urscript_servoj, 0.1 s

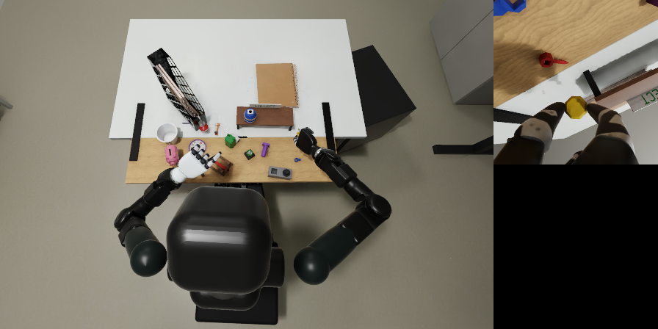R joints -47 -57 59 3 -78 -8 4, 527 -266 79, 70 7 -71, 27 90 35, 21, tips 7 52 210, 13 89 202, -3 55 138, -25 64 135, -47 75 136. L joints -22 36 -27 -29 90 -3 31, 349 68 294, 49 -86 -13, -24 -28 93, 41, tips 6 44 187, 16 137 186, 25 88 133, 47 96 126, 69 107 120. Camera 31 -35 1120, 32 0 -95, 4 -100 1
servoj([-0.8259, -0.9929, 1.0230, 0.0439, -1.3679, -0.1316, 0.0622]) # right
rq_move(199) # right
set_thumb([0.007, 0.052, 0.210]) # right
set_index([0.013, 0.089, 0.202]) # right
set_middle([-0.003, 0.055, 0.138]) # right
set_ring([-0.025, 0.064, 0.135]) # right
set_little([-0.047, 0.075, 0.136]) # right
servoj([-0.3922, 0.6346, -0.4721, -0.5020, 1.5748, -0.0470, 0.5447]) # left
rq_move(146) # left
set_thumb([0.006, 0.044, 0.187]) # left
set_index([0.016, 0.137, 0.186]) # left
set_middle([0.025, 0.088, 0.133]) # left
set_ring([0.047, 0.096, 0.126]) # left
set_little([0.069, 0.107, 0.120]) # left

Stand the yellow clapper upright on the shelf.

servoj([-0.7458, -1.0341, 0.9329, -0.0735, -1.1033, -0.1139, 0.0987]) # right
rq_move(255) # right
servoj([-0.3208, 0.6203, -0.4488, -0.5425, 1.3406, -0.0358, 0.4193]) # left
rq_move(154) # left
